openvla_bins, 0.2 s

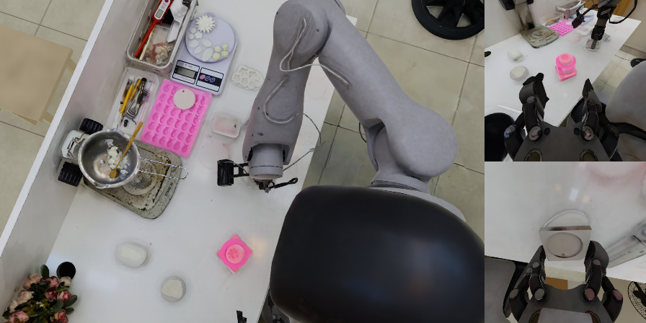R 56 32 1227, 0 19 98, -2 -98 19, 79. L 30 351 1056, -37 -82 43, 92 -38 7, 68. Camera 1235, 0 -18 -98

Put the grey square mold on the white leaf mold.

128 129 130 129 129 128 212 128 128 128 128 128 128 145
